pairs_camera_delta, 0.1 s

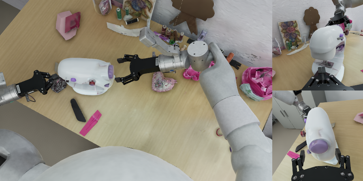R -51 -69 803, -94 12 31, 6 -86 51, 71. L -288 -49 858, 92 -37 12, 39 89 -24, 0. Camera 905, 0 -27 -96

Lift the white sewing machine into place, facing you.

R: position x=-2 y=+2 z=+3 rotation rx=+0.0 ry=+0.0 rz=+0.1 | L: position x=+5 y=+1 z=+3 rotation rx=-0.1 ry=+0.1 rz=+0.0
